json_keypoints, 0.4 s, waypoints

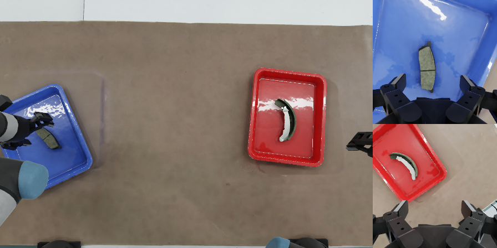R 336 -414 315, 2 -1 -100, -67 -74 0, 85. L 427 467 72, 0 0 -100, 65 -76 0, 85. Camera 342 -5 849, 14 -1 -99, -1 -100 1
{"right": {"points": [333.7, -412.4, 434.9, 371.1, -375.1, 315.1, 300.5, -452.8, 314.9]}, "left": {"points": [426.7, 466.5, 192.4, 461.4, 426.7, 72.6, 393.1, 506.4, 72.2]}}

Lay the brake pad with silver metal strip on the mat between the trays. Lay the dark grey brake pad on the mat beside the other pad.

{"right": {"points": [333.7, -412.4, 434.8, 371.0, -375.1, 314.9, 300.4, -452.8, 314.7]}, "left": {"points": [424.6, 470.5, 184.2, 460.0, 432.0, 64.1, 388.8, 509.1, 64.2]}}
